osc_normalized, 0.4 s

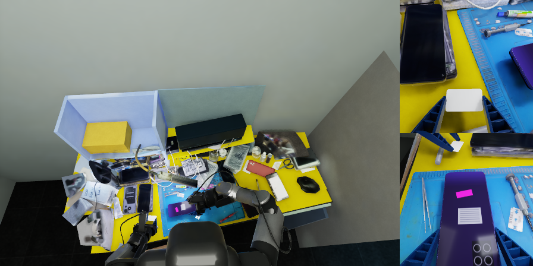R 317 17 42, -11 75 -65, 99 13 -2, 73. L 260 227 45, 70 -18 -69, -15 -98 10, 46. Camera 63 -42 1348, 49 -2 -87, -6 -100 -1

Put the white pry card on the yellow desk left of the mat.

[0.003, 0.002, -0.032, 0.009, 0.005, 0.119, -0.15, 0.012, 0.076, -0.046, 0.047, -0.003, 0.069, 0.36]
